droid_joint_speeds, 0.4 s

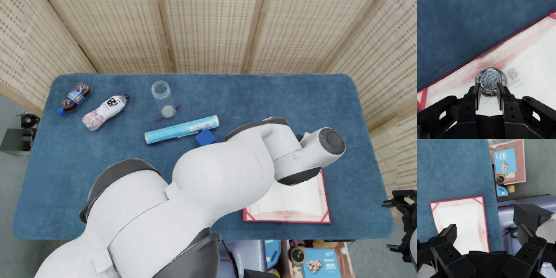R joints -10 -39 -15 -153 -11 113 28, 299 -405 300, -3 0 -100, -100 1 3, 85. L joints -27 42 -22 -99 21 135 -80, 456 -232 54, -1 2 -100, -40 -91 -1, 24. Camera 241 26 866, 35 4 -94, 14 -99 1

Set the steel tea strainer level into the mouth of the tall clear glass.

[0.00, 0.00, 0.00, 0.00, 0.00, 0.00, 0.00, 0.00, 0.00, 0.00, 0.00, 0.00, 0.00, 0.00, 0.00, 0.72]
